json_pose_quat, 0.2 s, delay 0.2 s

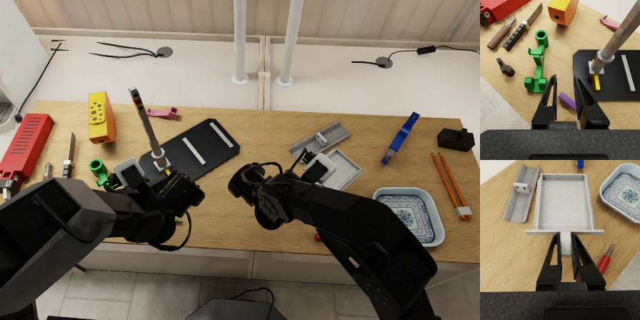R 379 -151 139, 61 -56 -56, -70 -72 -3, 12. L 347 240 158, 65 57 -50, 66 -75 0, 20. Camera 40 -6 774, 53 4 -85, 7 -100 0
{"right": {"position": [0.379, -0.151, 0.139], "rotation": [0.162, 0.816, -0.339, 0.440], "gripper": 0.012}, "left": {"position": [0.347, 0.240, 0.158], "rotation": [0.177, -0.811, -0.304, -0.468], "gripper": 0.020}}

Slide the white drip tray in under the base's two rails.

{"right": {"position": [0.357, -0.113, 0.139], "rotation": [0.059, 0.874, -0.238, 0.420], "gripper": 0.000}, "left": {"rotation": [0.176, -0.811, -0.304, -0.469], "gripper": 0.021}}
